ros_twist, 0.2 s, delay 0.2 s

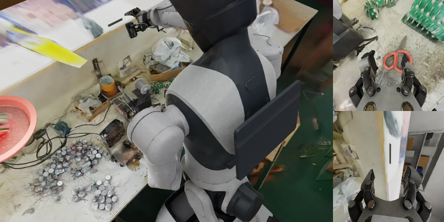R 700 -160 401, 85 29 -43, 44 3 90, 82. L 354 -128 41, 66 -39 -64, -60 -79 -13, 68. Camera -304 467 1132, 47 -41 -78, -66 -76 0

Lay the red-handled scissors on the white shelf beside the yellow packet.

right_twist: {linear: {x: 0.000, y: 0.000, z: 0.000}, angular: {x: 0.00, y: 0.00, z: 0.00}}
right_gripper: {position: 0.082}
left_twist: {linear: {x: 0.003, y: 0.003, z: -0.011}, angular: {x: 0.01, y: 0.01, z: 0.08}}
left_gripper: {position: 0.068}
